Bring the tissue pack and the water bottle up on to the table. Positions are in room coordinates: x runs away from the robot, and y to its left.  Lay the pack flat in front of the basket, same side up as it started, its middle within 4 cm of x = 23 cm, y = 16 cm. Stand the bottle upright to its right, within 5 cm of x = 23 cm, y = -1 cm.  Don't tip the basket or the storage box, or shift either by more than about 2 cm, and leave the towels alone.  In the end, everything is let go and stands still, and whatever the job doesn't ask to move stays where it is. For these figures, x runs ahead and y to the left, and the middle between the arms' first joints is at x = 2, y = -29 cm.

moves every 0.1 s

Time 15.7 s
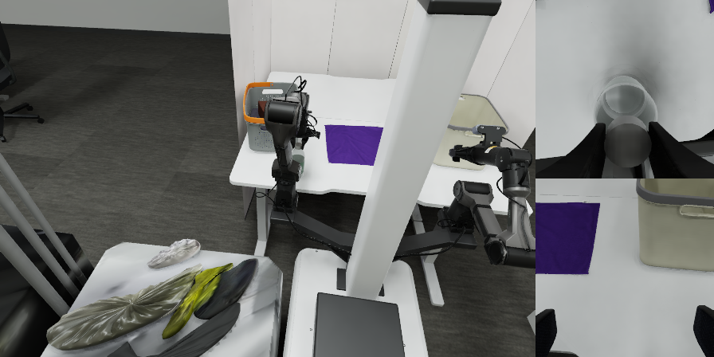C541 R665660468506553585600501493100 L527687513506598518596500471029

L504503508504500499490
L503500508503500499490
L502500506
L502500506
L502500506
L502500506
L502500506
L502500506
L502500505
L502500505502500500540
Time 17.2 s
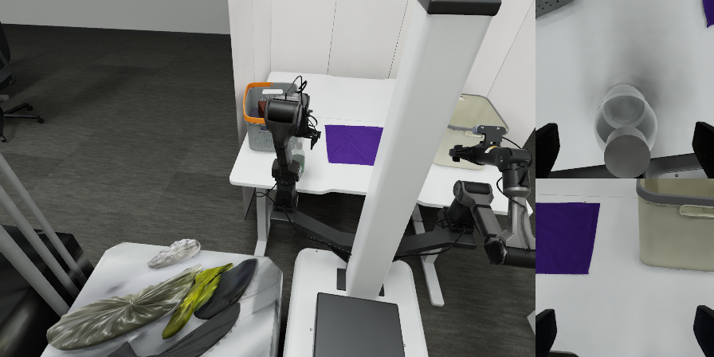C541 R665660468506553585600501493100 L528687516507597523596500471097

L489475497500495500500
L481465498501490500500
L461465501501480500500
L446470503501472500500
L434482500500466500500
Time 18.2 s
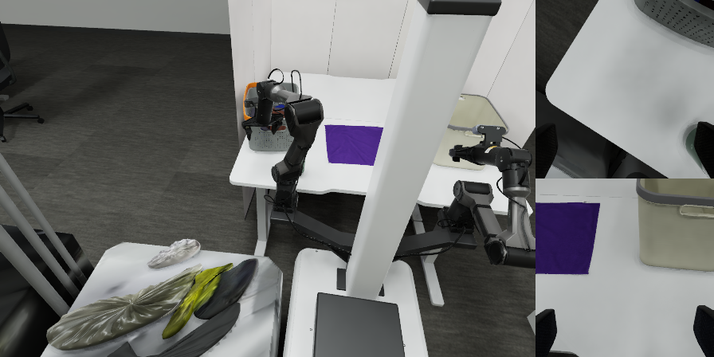C541 R665660468506553585600501493100 L486676516487596524589501545099

L431510481500463500500
L431511477500463500500
L431514472500463500500
L430515467500463500500
L433517462500463500500
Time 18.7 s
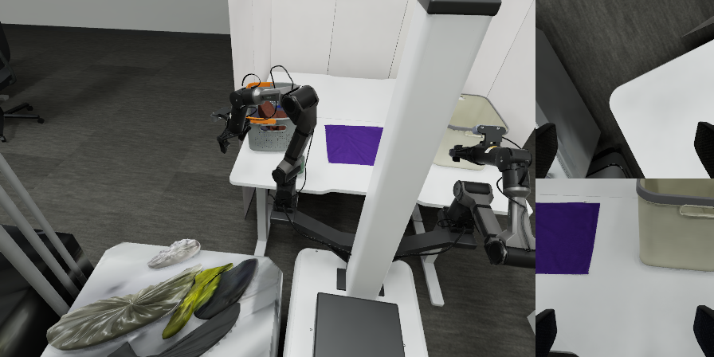C541 R665660468506553585600501493100 L458682507477596515554500584099

L435518458500464500500
L439521454500466500500
L443524451500468501500
L448529448500470501500
L452532446500471501500
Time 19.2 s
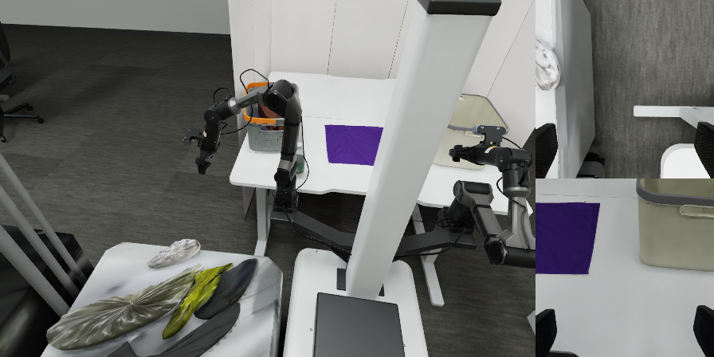C541 R665660468506553585600501493100 L434694488472596502511501599099

L457536444500474500500
L461538444500475500500
L466541444500478500500
L469543444500479500500
L473545445500481501500
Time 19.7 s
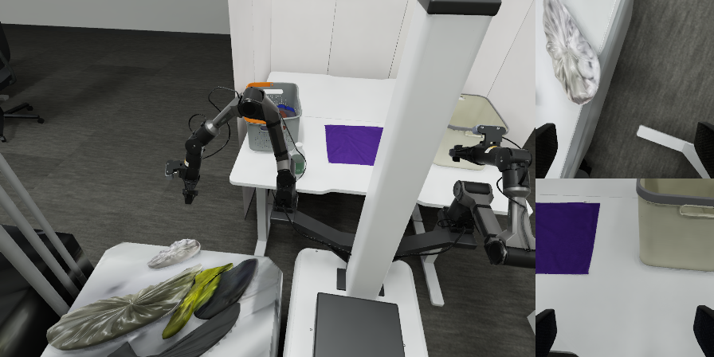C541 R665660468506553585600501493100 L419712466473596493478501598099

L476546446500482501500
L481542452500485501500
L484538457500487500500
L488531465499490500500
L491526471499492500500
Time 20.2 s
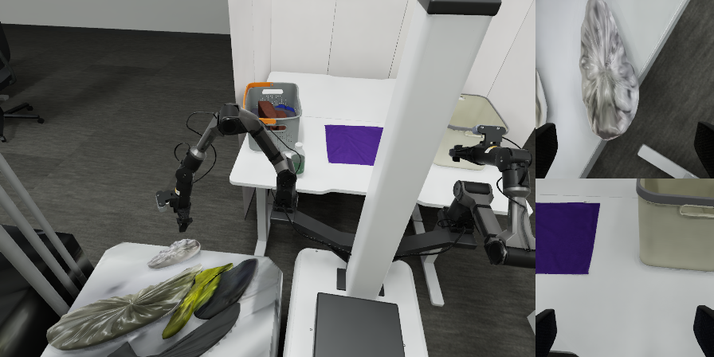C541 R665660468506553585600501493100 L413729450474596488461501592099

L494518479499494500500
L496512484500496500500
L498505490
L499501493
L500499496
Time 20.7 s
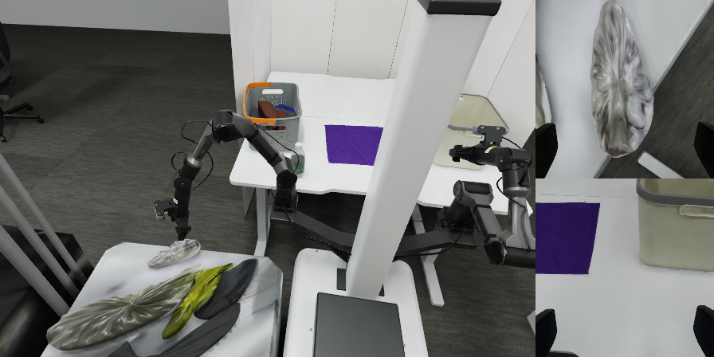C541 R665660468506553585600501493100 L411735444474596487456501590099

L500498497
L501498498
L501498498
L501498498
L501498498
L501498498
L501498498
L502498498
L502499498
L503499499
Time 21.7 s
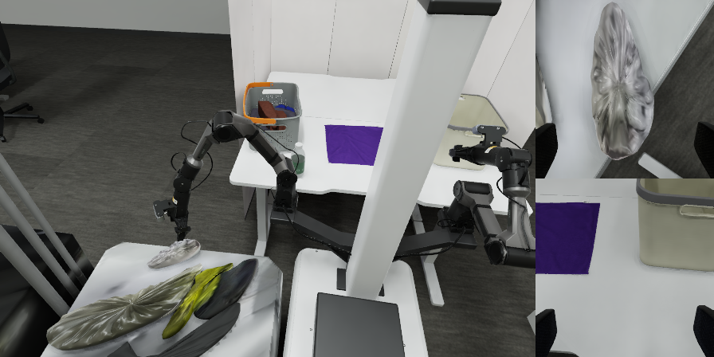C541 R665660468506553585600501493100 L411734444474596487456501590099

L502499499
L502499499
L502499500
L502499500
L503499500
L503499500
L502499500
L503499500
L503499500
L502499500
L503499500
L503499500
L503504500501499497500
L503508500502498495500
L503519500503498492500
L504529500505497489500
L503540499505498490500
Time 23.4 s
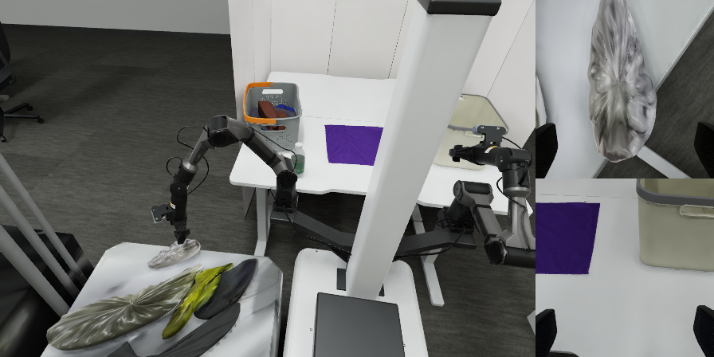C541 R665660468506553585600501493100 L410741444481598490455501589099

L502546499504498491500
L500546498502499494500
L498543498501499496500
L497537497
L495532497
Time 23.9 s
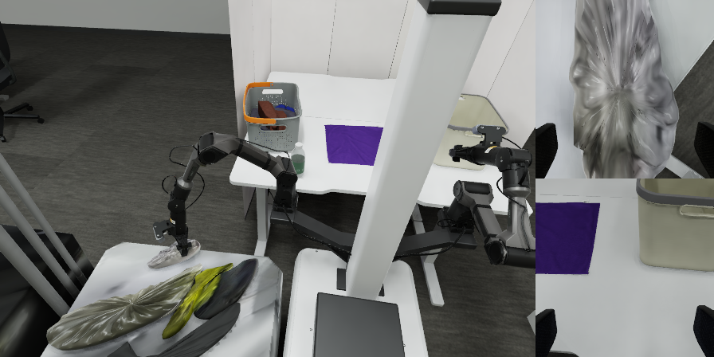C541 R665660468506553585600501493100 L410759443489599492454502589099

L495525497
L495520497
L496514498
L497509498
L499505499
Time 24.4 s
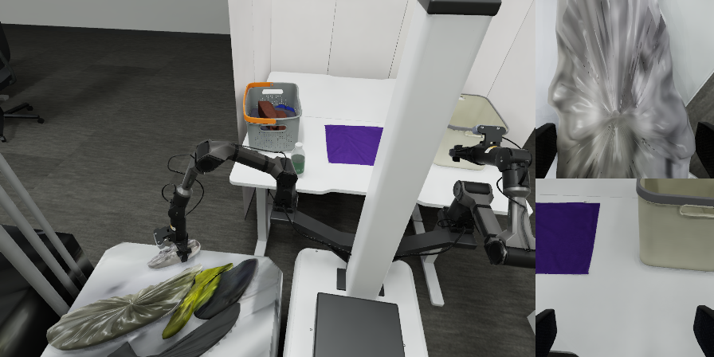C541 R665660468506553585600501493100 L409766443488599492454501589099

L499502499
hold
hold
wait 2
L500500499500500501461
L500500499500500500461
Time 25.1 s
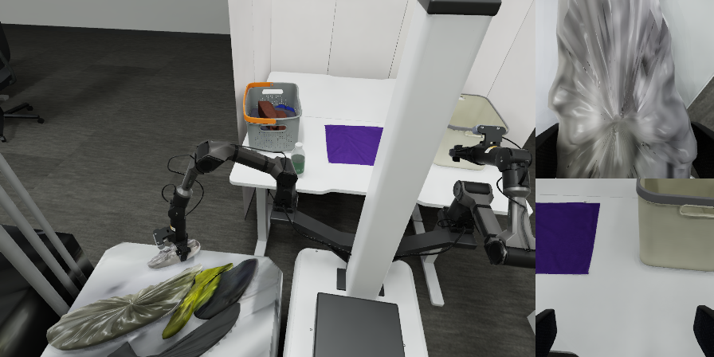C541 R665660468506553585600501493100 L408766442488599492453501588080

L501500500500500500475
L501500500500500500485
L501500500500500500487
L501500500500500500487
L501500500500500500487
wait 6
L501495501
L501489501
L502475501
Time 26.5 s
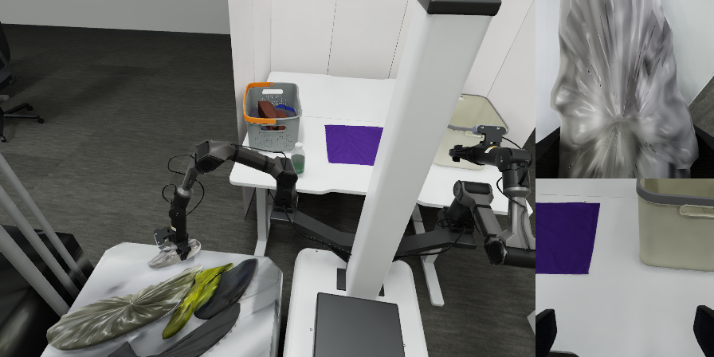C541 R665660468506553585600501493100 L409765442488599492453501588074

L500462502
L499443504
L499432506500502500490
L503425514500503499490
L507423521501504499490
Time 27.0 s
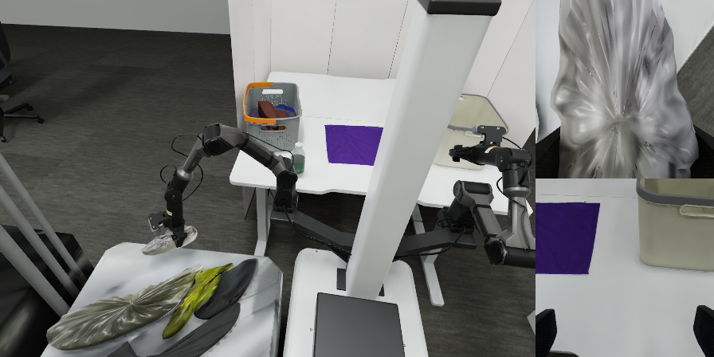C541 R665660468506553585600501493100 L409742443486599491453501588074

L513428536501506499490
L518434548501507499490
L523443557500509499490
L528449561500509498490
L533455562500509498490
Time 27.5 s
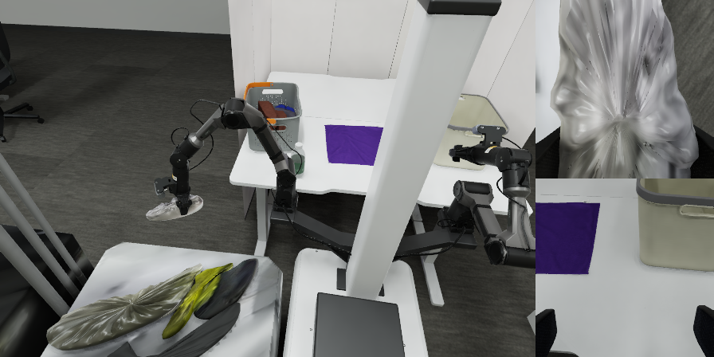C541 R665660468506553585600501493100 L416718462486599493463501593074

L537458561500509499490
L542463560500510499490
L545467560500511499490
L550474559500511499490
L554480558499511499490
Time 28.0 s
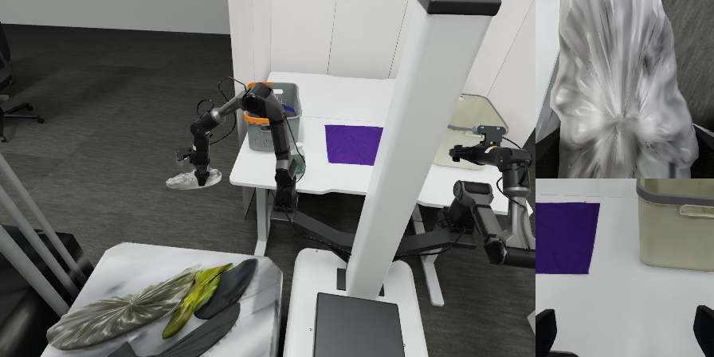C541 R665660468506553585600501493100 L433705487485599496477500597074

L558488554499511499490
L561493551499511500490
L564498546499512500490
L567502543499512500490
L567504537500512500490
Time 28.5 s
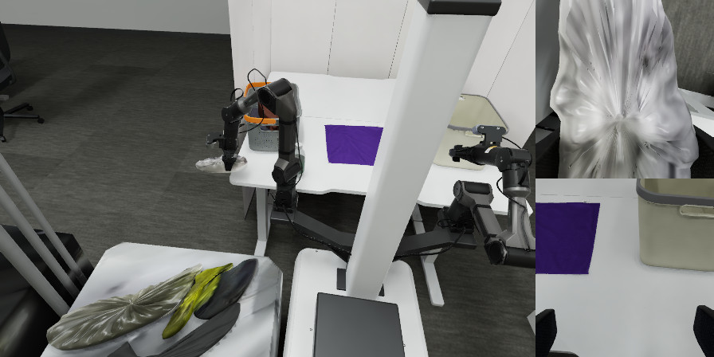C541 R665660468506553585600501493100 L458704507485599497494502600074

L566506534500511501490
L561507529501510501490
L557508526501509501490
L549512521501508501490
L544516518500507501490
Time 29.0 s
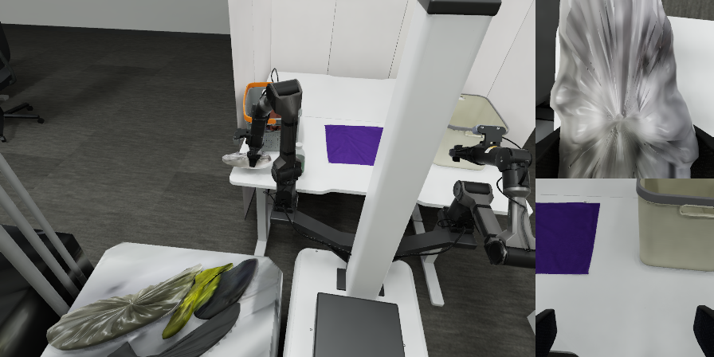C541 R665660468506553585600501493100 L481708518484599499507502600074

L533522512500506501490
L525527507499504501490
L515526503499503500490
L509524502
L505518501
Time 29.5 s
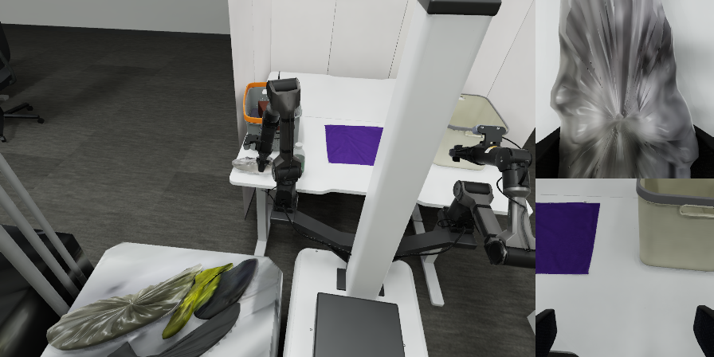C541 R665660468506553585600501493100 L490718521484599501512501599074

L503514501
L502508500
L501504499
L501503499
L501503499
L501503499
L501503499
L502503499
L501503499
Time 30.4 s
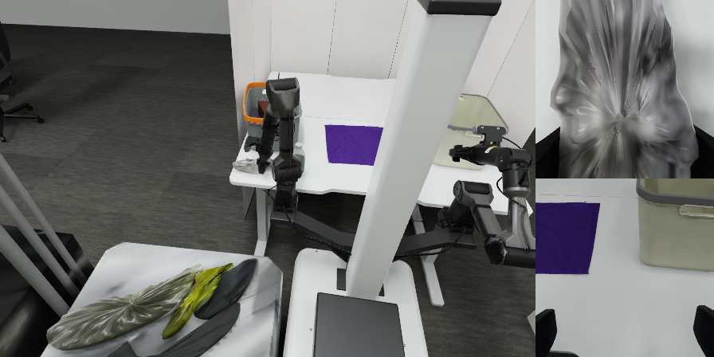C541 R665660468506553585600501493100 L490720521483599501512501599074

L501502499499501500526
L501502499499501500526
L501502498499501500518
L501500498
L502494498
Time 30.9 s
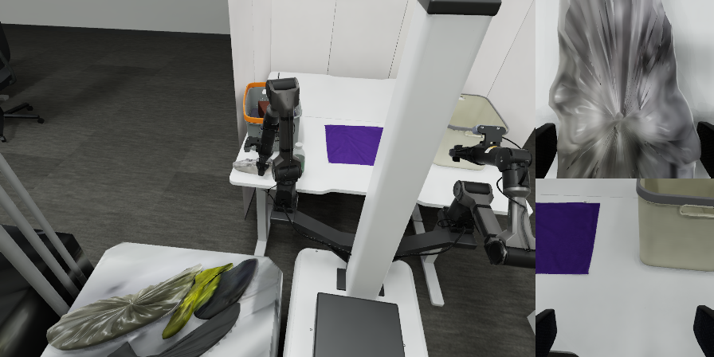C541 R665660468506553585600501493100 L490720522483599501513501599099

L502489497
L503475496
L504462496
L504448491
L504439488
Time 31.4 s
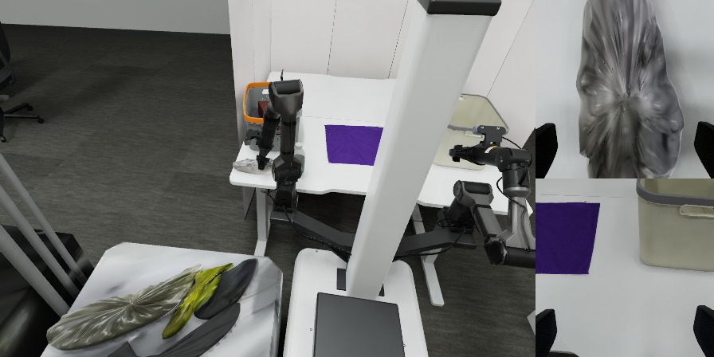C541 R665660468506553585600501493100 L491709520482598502513501599099

L503443482
L502450477
L502465479
L501475482
L501485490
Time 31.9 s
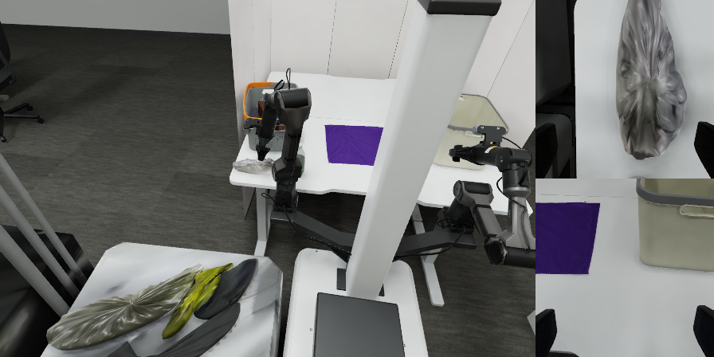C541 R665660468506553585600501493100 L491694514482598501513502599099

L501490495
L502493498
L502494499
L502494499
L502494499
L502494499
L502495499
L502495499
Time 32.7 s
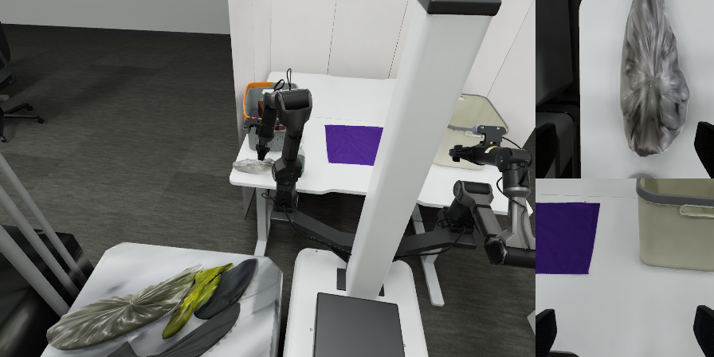C541 R665660468506553585600501493100 L491693513482598501513502599099

L501495500
L501496500
L501496500
L501496500
L501496500
L501496500
L501496500
L501496500
L501497500
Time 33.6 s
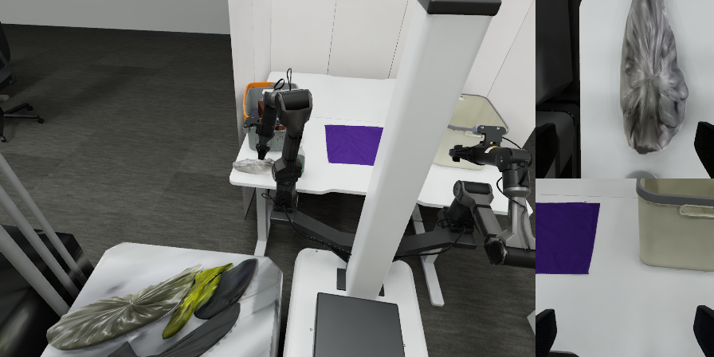C541 R665660468506553585600501493100 L491692513483599501513501599099

hold
hold
hold
hold
hold
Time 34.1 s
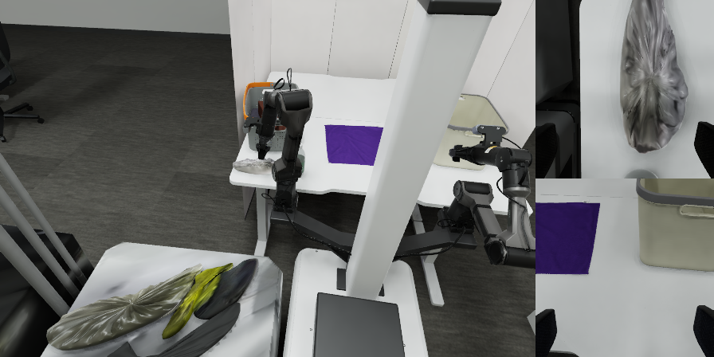C541 R665660468506553585600501493100 L491692513483599501513501599099

hold
hold
hold
hold
hold
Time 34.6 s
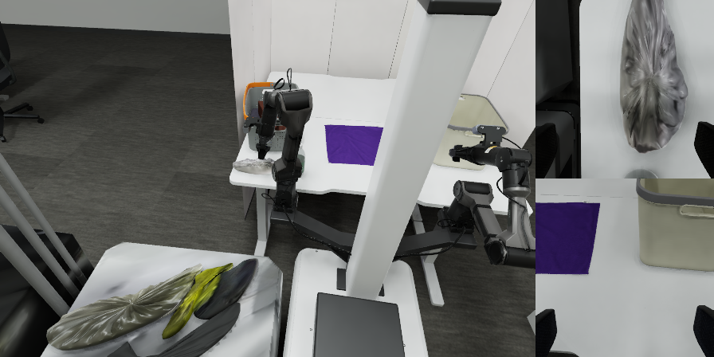C541 R665660468506553585600501493100 L491692513483599501513501599099

hold
hold
hold
hold
hold
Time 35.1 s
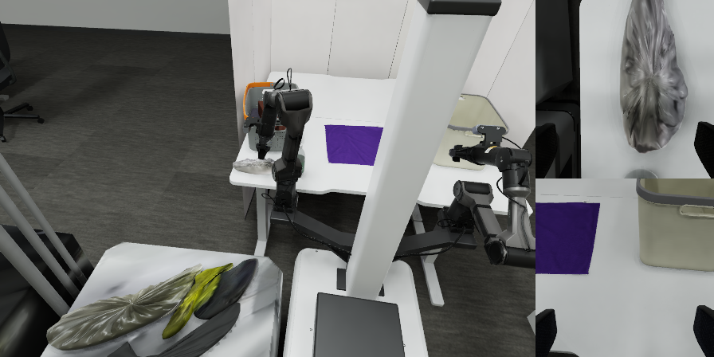C541 R665660468506553585600501493100 L491692513483599501513501599099

done
